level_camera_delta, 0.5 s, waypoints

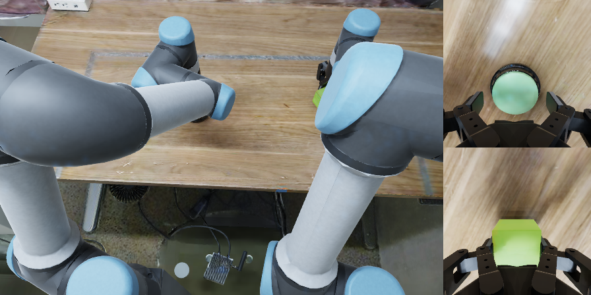R 317 859 607, -1 100 0, 46 0 -89, 51. L -88 856 588, 5 100 3, -47 0 88, 85. Camera 914, 0 89 45, 100 0 0

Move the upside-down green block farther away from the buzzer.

R507504505500500500460 L503492503499500502501
